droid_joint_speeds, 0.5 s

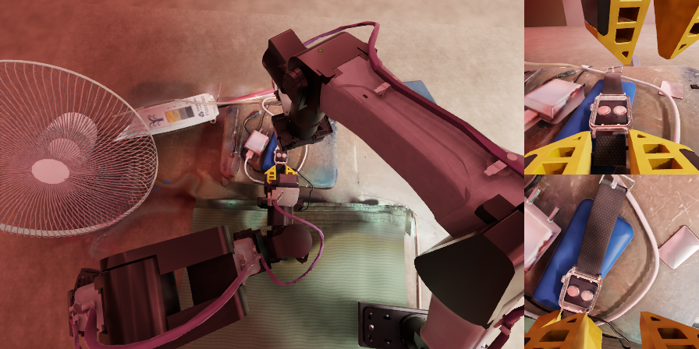R joints 37 130 115 -71 0 14, 365 -38 71, 5 3 -100, 38 -92 -1, 30. L joints -67 136 51 70 -70 -14, 306 -12 26, 99 7 -9, 7 -100 -2, 20. Camera 153 1 544, 26 5 -96, 11 -99 -3

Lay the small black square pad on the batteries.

[-0.13, -0.01, -0.01, 0.02, 0.01, -0.78, 0.71, 0.00, 0.00, 0.00, 0.00, 0.00, 0.00, 0.84]
